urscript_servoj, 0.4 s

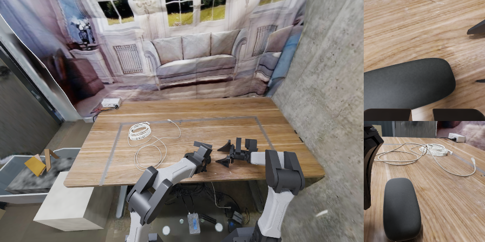R joints -10 118 60 8 -75 -53, 423 -169 36, 34 92 -20, 94 -33 7, 74. L joints -43 112 74 -14 -11 -17, 357 -53 36, 58 -28 -77, -38 -92 5, 0. Camera -60 62 841, 70 -2 -71, -5 -100 -2
servoj([-0.1778, 2.0524, 1.0454, 0.1364, -1.3056, -0.9250]) # right
rq_move(0) # right
servoj([-0.7475, 1.9561, 1.2936, -0.2357, -0.1914, -0.3029]) # left
rq_move(255) # left

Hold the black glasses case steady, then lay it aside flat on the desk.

servoj([-0.1443, 2.0932, 1.0093, 0.2462, -1.3372, -0.8364]) # right
servoj([-0.7456, 2.0380, 1.4030, -0.3509, -0.1962, -0.3055]) # left
